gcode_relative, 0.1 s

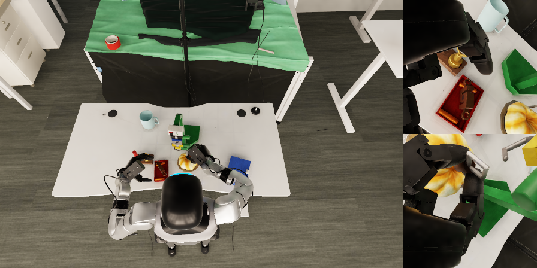R 325 0 121, 11 85 -52, 99 -14 -2, 14, tips 4 73 129, 3 95 124, -44 44 62. L 251 168 150, 0 -76 -65, -100 0 0, 92, tips 7 -24 131, 7 -134 134, -33 -36 59. Camera -162 -46 1157, 50 -2 -86, -5 -100 0

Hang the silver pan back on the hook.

T1 G91 G1 X1.5 Y2.8 Z-0.2 A0.0 B0.0 C0.0 S0.0
T2 G91 G1 X0.0 Y0.0 Z0.0 A0.0 B0.0 C0.0 S97.6
